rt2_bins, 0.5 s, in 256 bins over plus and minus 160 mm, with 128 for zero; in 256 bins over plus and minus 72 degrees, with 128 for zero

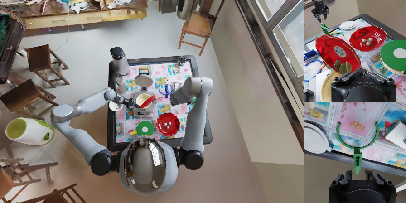R 449 -400 154, 22 -59 -77, 94 35 0, 34. L 408 51 165, -18 -74 -65, -87 43 -25, 2. Camera 19 -27 1361, 34 -2 -94, -8 -100 0

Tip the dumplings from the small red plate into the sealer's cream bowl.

0 128 128 128 128 128 128 167 142 138 128 108 154 125 255
